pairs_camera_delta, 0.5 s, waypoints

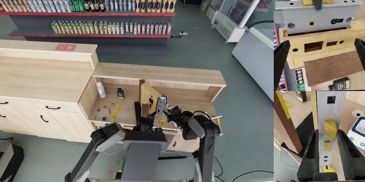R 210 144 911, -58 -44 68, 81 -44 39, 24. L 120 182 849, 61 -36 70, -13 83 54, 89. Camera 1013, 0 -65 -76

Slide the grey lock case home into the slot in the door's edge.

R: position x=-4 y=-4 z=+3 rotation rx=-0.1 ry=+0.1 rz=+0.1 grip=-24 | L: position x=+0 y=+0 z=+0 grip=-1
